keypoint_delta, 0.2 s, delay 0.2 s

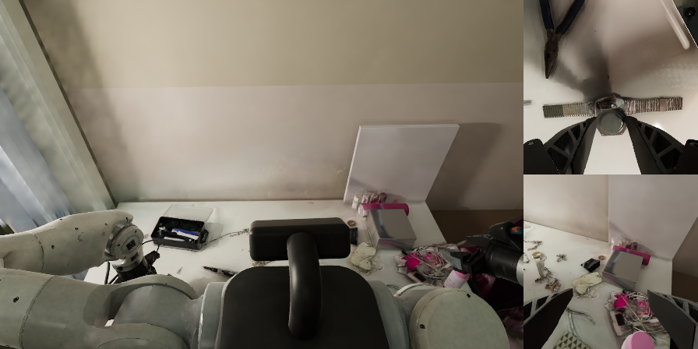R 445 631 446, -31 58 75, 92 -1 38, 80. L -340 829 454, -2 100 -2, -59 -2 -81, 31. Camera 876, -1 67 75, 100 1 0

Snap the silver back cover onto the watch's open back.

L502511500502499504497499496
